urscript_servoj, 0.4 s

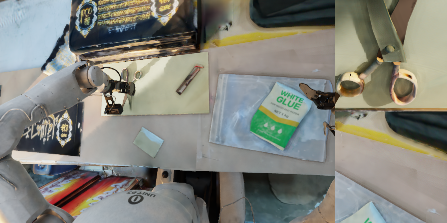R joints -88 -56 130 -107 -29 -40 55, 455 -442 237, 89 37 -27, 39 -92 2, 120. L joints -31 -68 67 -80 115 -15 40, 466 269 46, -1 0 -100, -3 100 0, 103. Camera 300 -199 818, 8 30 -95, 3 -95 -30
servoj([-1.5428, -0.9694, 2.2680, -1.8636, -0.5049, -0.6983, 0.9565]) # right
rq_move(0) # right
servoj([-0.5492, -1.1887, 1.1767, -1.3966, 2.0000, -0.2662, 0.6926]) # left
rq_move(36) # left

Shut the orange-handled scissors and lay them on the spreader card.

servoj([-0.5235, -1.1954, 1.1752, -1.3821, 2.0099, -0.2532, 0.6762]) # left
rq_move(141) # left
